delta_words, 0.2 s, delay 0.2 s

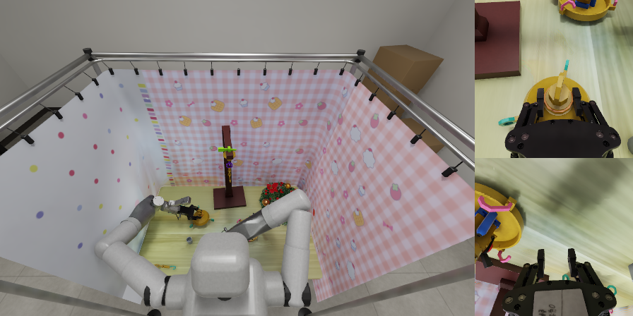R -28 1071 388, -5 95 31, -83 13 -55, 30. L -227 1083 550, 86 51 4, 5 -1 -100, 36. Camera 1173, 1 72 69, 100 -1 0

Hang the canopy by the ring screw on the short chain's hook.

R right 6 up 10 away 4 ccw 1 tipleft 1 open 1 L right 1 up 2 away 1 tipaway 0 close 12
